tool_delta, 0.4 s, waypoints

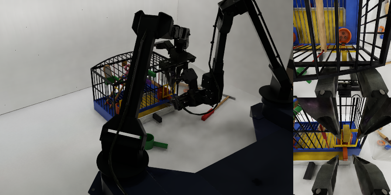R 115 609 1040, -51 44 74, 82 -1 57, 33. L 109 538 1056, -7 99 12, 81 -1 59, 28. Camera 668, 0 50 87, 100 0 0

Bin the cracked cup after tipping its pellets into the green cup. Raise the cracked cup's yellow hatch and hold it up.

R502499511500500500501 L499494504502499500501
